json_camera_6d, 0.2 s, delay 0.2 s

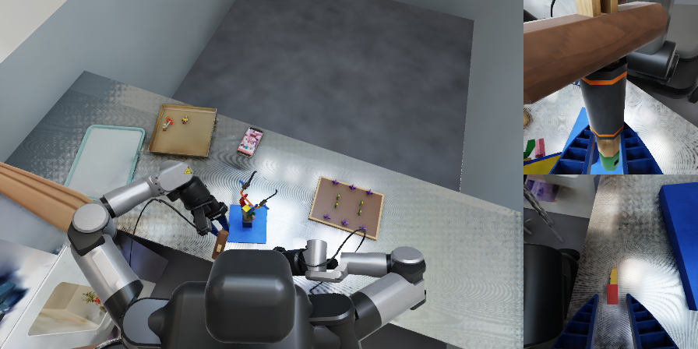R 3 353 1130, -62 26 74, 13 -90 43, 29. L -133 202 1006, 46 77 44, -88 47 10, 24. Camera 1193, 2 -43 -90
{"right": {"position": [0.003, 0.353, 1.130], "rotation": [-0.775, -0.359, -0.520, 0.130, -0.896, 0.425], "gripper": 0.029}, "left": {"position": [-0.133, 0.202, 1.006], "rotation": [0.130, 0.435, -0.891, -0.879, 0.467, 0.099], "gripper": 0.024}}

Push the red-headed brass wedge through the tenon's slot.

{"right": {"position": [-0.002, 0.354, 1.137], "rotation": [-0.774, -0.363, -0.518, 0.133, -0.895, 0.427], "gripper": 0.028}, "left": {"position": [-0.133, 0.202, 1.006], "rotation": [0.131, 0.436, -0.891, -0.879, 0.467, 0.099], "gripper": 0.000}}
